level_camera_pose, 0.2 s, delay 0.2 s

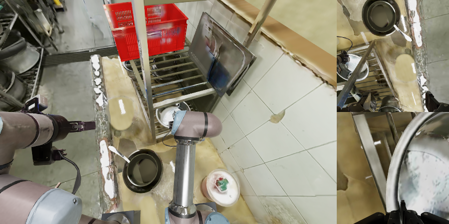R 130 1152 562, -1 96 30, -4 -30 95, 5. L -304 460 220, -3 87 49, -100 1 -7, 88. Camera 1432, 4 85 53, 100 -4 0
R532788390499596530496470595005 L424615305497587549400501493088

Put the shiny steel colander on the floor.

R533784391499595530496470595000
